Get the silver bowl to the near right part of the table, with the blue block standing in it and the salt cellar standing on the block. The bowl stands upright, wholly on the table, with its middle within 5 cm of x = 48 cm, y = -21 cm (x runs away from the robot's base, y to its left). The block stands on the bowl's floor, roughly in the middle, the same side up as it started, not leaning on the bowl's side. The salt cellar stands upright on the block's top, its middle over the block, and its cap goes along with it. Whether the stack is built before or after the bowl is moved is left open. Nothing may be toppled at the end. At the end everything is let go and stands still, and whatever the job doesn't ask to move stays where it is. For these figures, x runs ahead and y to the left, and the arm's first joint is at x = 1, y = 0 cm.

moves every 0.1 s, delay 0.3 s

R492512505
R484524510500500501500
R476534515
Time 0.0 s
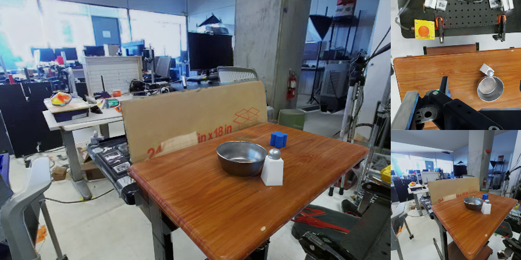C519 R586469349493599486419486443088e637397245

R478529512
R476531512499500502488
R474531513500501503488
R470534515500501504489
R476526511500501503500
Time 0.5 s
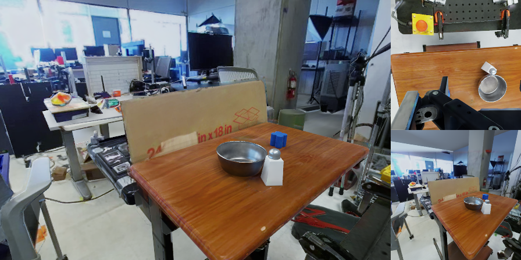C519 R582478353494599486419487443087e635396250

R475528512500501503490
R474530513500501503490
R471534515500501504490
R477527511500500503500
R476529513499500503490
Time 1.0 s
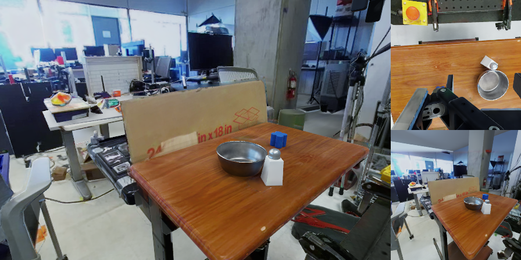C519 R574489357492599486419485443067e629395258

R474530514500500503490
R470534517500500504492
R476526514500499503500
R475528515500499503490
R473529517500499503490
